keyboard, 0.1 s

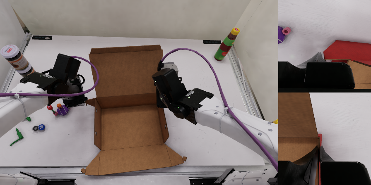R 113 600 331, -8 72 69, 99 0 12, 5. L -201 614 313, 2 90 44, 94 -16 29, 0. Camera 702, 3 86 51, 100 -4 0

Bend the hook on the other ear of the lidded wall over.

R> x5 L> a2
